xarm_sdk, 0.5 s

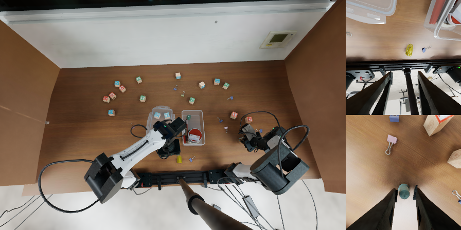R 191 -375 31, 35 21 -91, 51 -86 0, 31. L 114 36 127, -29 -16 -94, 11 -98 13, 46. Camera 15 41 918, 36 -2 -93, -5 -100 0
right.set_servo_cartesian([191.1, -374.8, 31.4, -179.8, -24.1, 30.9])
right.set_gripper_position(272)
left.set_servo_cartesian([113.7, 35.7, 126.8, 171.8, 17.9, 4.0])
left.set_gripper_position(406)

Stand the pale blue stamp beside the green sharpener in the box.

right.set_servo_cartesian([193.3, -377.0, 67.5, -180.4, -24.2, 31.1])
right.set_gripper_position(73)
left.set_servo_cartesian([113.5, 35.7, 127.1, 171.9, 17.9, 3.9])
left.set_gripper_position(408)
